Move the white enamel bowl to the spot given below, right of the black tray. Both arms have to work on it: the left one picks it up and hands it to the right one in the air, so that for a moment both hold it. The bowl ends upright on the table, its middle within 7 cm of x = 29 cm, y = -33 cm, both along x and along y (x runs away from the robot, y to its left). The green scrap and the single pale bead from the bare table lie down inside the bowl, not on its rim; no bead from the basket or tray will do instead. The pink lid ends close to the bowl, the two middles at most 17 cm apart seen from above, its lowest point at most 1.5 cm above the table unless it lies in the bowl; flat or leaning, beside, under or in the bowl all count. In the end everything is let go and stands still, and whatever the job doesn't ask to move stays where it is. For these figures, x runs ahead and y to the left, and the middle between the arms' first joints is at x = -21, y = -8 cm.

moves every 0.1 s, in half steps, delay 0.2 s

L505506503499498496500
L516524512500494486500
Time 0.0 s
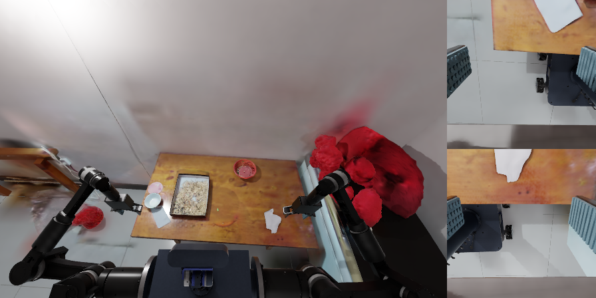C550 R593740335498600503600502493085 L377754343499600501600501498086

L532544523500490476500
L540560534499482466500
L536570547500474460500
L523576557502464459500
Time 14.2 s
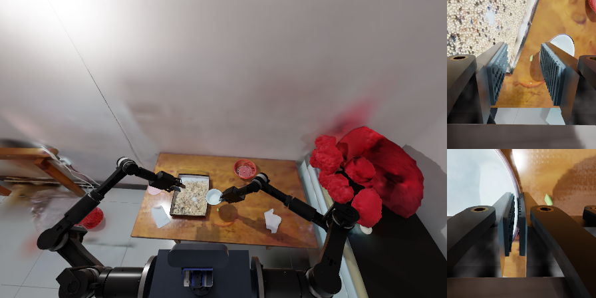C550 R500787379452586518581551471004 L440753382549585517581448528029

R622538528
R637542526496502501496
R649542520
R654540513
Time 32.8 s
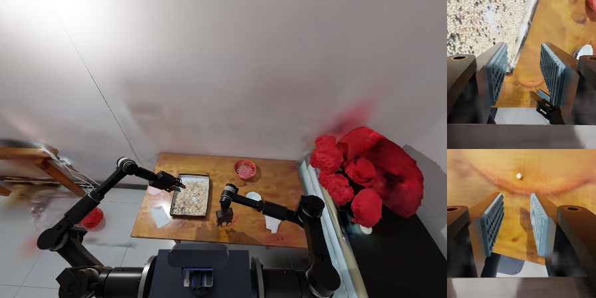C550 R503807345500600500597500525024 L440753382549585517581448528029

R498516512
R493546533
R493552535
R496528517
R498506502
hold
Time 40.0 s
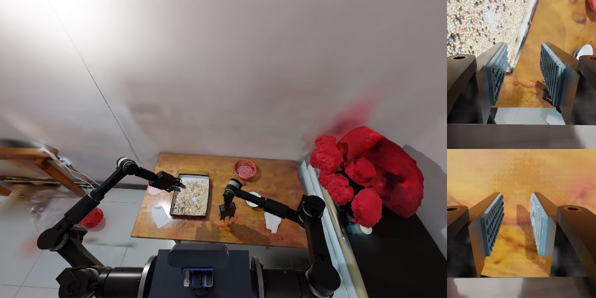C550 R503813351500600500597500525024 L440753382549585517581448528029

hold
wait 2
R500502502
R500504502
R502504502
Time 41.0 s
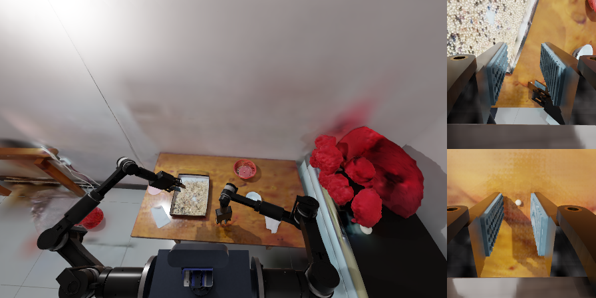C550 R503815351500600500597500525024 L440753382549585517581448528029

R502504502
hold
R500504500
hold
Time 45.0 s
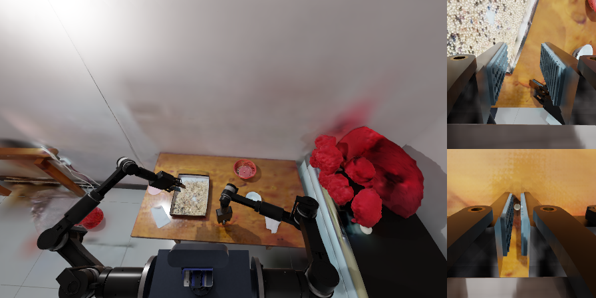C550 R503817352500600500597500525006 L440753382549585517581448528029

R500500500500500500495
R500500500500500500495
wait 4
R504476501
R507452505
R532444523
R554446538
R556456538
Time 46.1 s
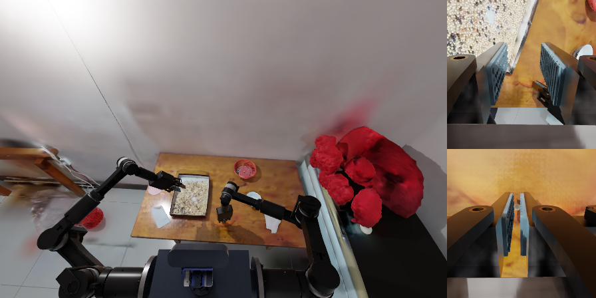C550 R504811352500600500597500525006 L440753382549585517581448528029

R548464533
R525480516
R507492505
hold
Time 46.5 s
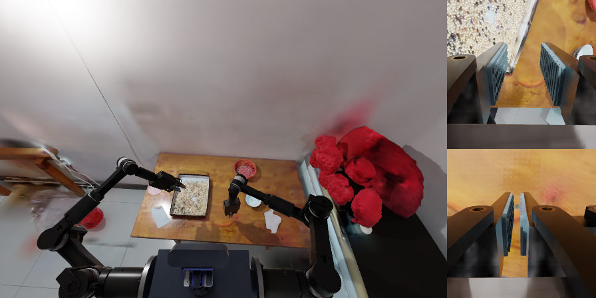C550 R515802360500600501597500524006 L440753382549585517581448528029

hold
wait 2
R517500516
R561498553
R615494592
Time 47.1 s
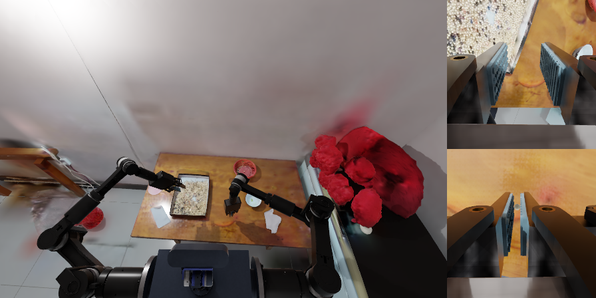C550 R515802360500600500597500526006 L440753382549585517581448528029

R654490610
R666484604
R650482584
R601488551
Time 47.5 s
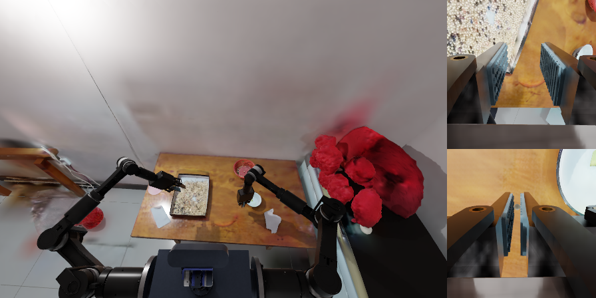C550 R544800381500600500596500527006 L440753382549585517581448528029

R539494518
R507498503
hold
hold
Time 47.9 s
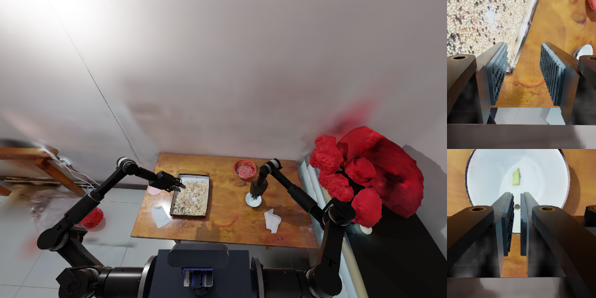C550 R557798388500600501597500525006 L440753382549585517581448528029

hold
R500532502
R498590502
R500604500
R499556496
R500514498
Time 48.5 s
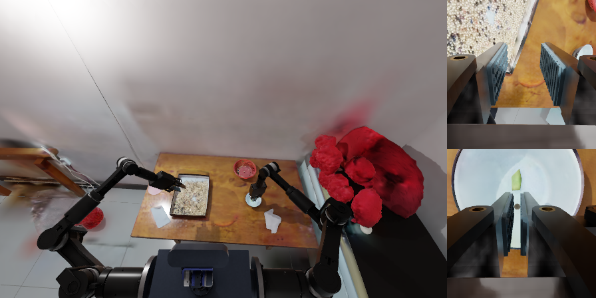C550 R557812387500600500597500525006 L440753382549585517581448528029

hold
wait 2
R500500500500500500521
R500500500500500500521
R500500500500500500518
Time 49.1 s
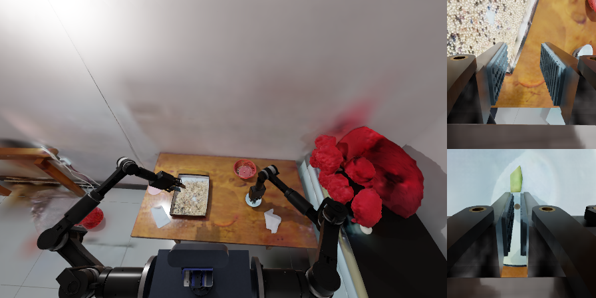C550 R557813387500600500597500525007 L440753382549585517581448528029

R500500500500500500505
hold
hold
hold
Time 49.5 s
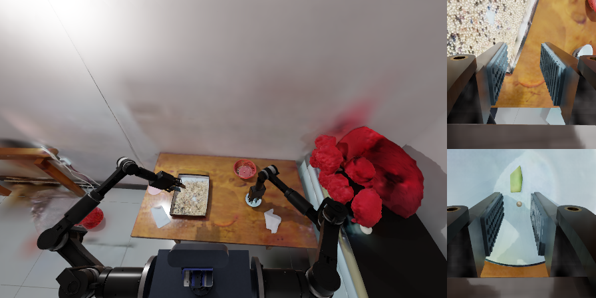C550 R557813387500600500597500525024 L440753382549585517581448528029

R500468500
R500434500
R512410500503500506500
R524398498506502511500
R542398496509504519500
R549400492510504523500
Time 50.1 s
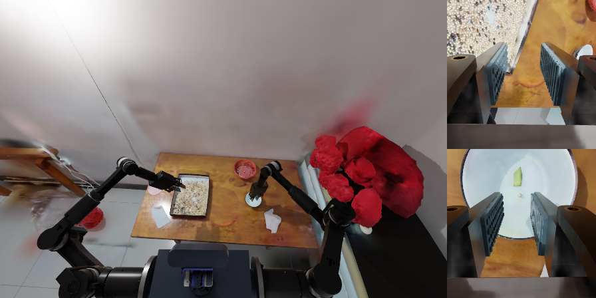C550 R559797387496600502597503525024 L440753382549585517581448528029

R549414492509504521500
R543428493509504519500
R526460498505502509500
R508488501
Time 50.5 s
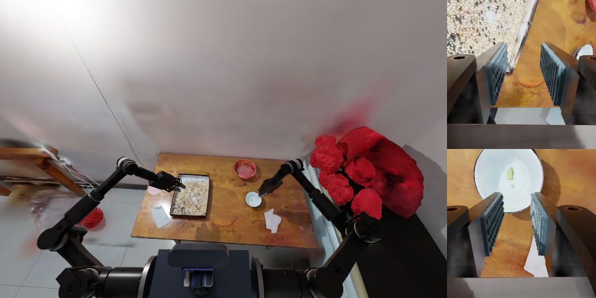C550 R568779385481598509596517524024 L440753382549585517581448528029

hold
hold
hold
L500500500490480498500
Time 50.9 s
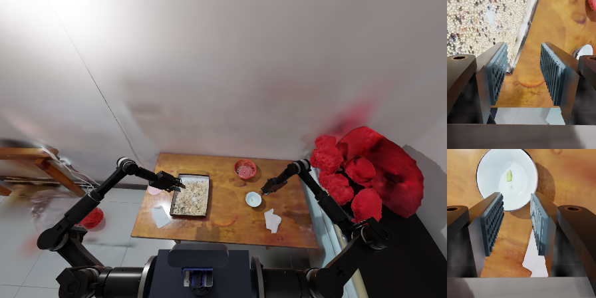C550 R569777386480598510596517523024 L440753382549585517581448528029

L500500500479462493500
L500500500466440487500
L500500500455420485500
L500500500453416483500
L500500500453416483500
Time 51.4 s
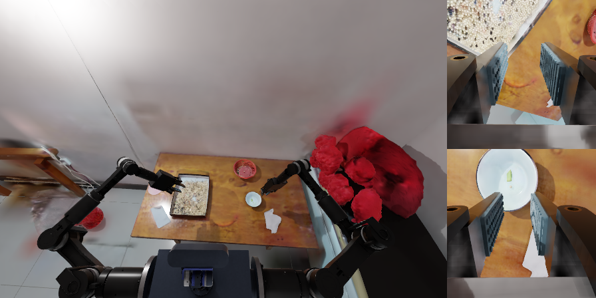C550 R569777386480598510596517523024 L441753382549586517553455572029

L500500500453416483500
L500500500453416483500
L500500500451416483500
L502500498451416483500
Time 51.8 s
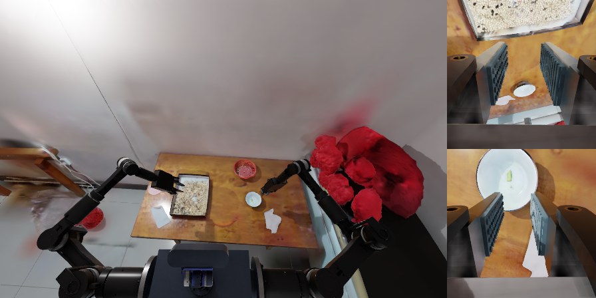C550 R569777386480598510596517523024 L441753382549585517489486598029

L500500500464434487500
L500500500474454492500
L500500500487476496500
hold
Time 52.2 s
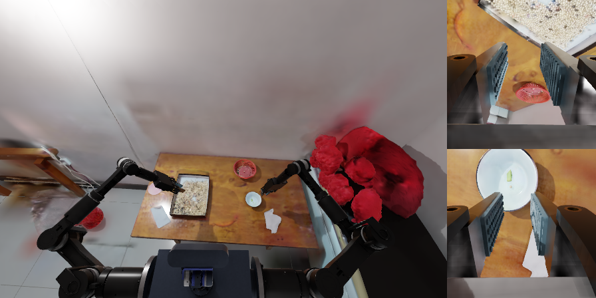C550 R569777386480598510596517523024 L441753382549586517442517580029

hold
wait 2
L499506508495494495500
L491522534485476480500
L470546567472450462500
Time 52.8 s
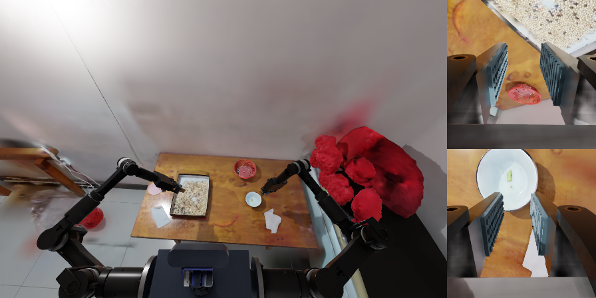C550 R569777386480598510596517523024 L441754382549585517440519578029

L432574599462426451500
L379606620458408450500
L320636623459398456500
L275656601462396465500
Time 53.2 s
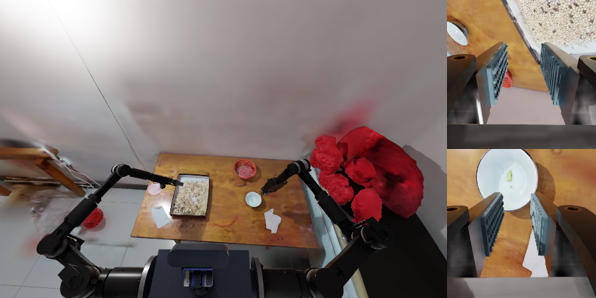C550 R569777386480598510596517523024 L431765398564573524425552541029

L257656565468406477500
L284630529476426486500
L358582508485454492500
L443532501494482499500
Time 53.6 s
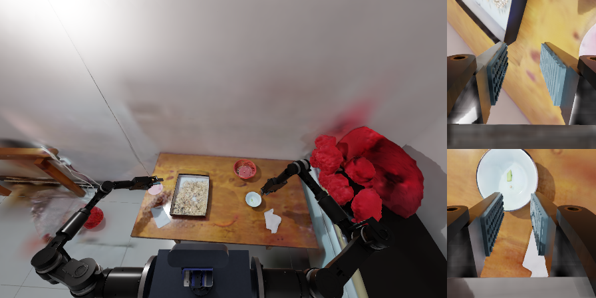C550 R569777386480598510596517523024 L386795417554568549435571472029

L492506499
hold
hold
hold
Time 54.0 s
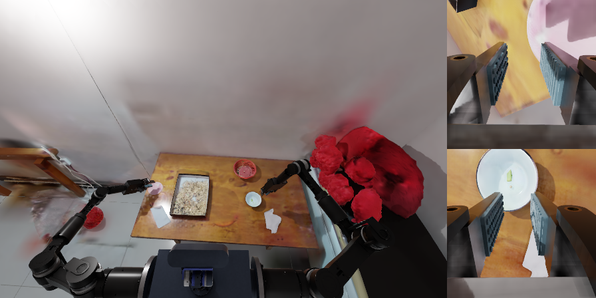C550 R569777386480598510596517523024 L373802418548570553441570460029

hold
L508514513
L525544533
L532550536
L521528517
L507506503
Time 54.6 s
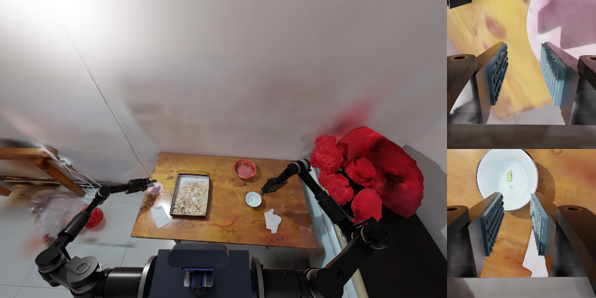C550 R569777386480598510596517523024 L377809423548570553441570460029

hold
hold
hold
hold
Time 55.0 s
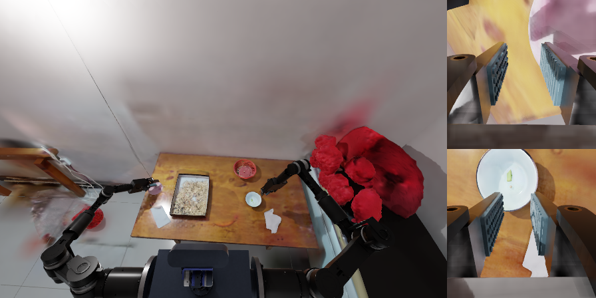C550 R569777386480598510596517523024 L378810423548570553441570460029

L500502500
L500504500
L500506500
L500504500
L500504500
L500504500
L500504500
L500504500
